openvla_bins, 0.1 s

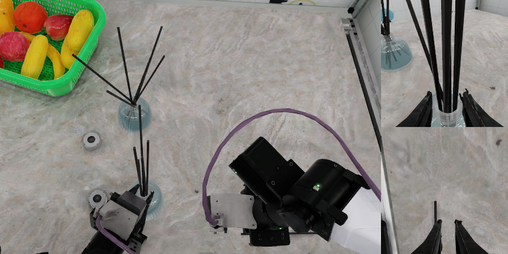R 106 170 630, -21 37 90, -3 -93 38, 13. L -91 127 640, 44 -66 61, 88 46 -13, 28. Camera 708, 9 -45 -89

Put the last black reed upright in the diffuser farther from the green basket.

127 129 131 128 128 128 35 128 128 128 128 128 128 50
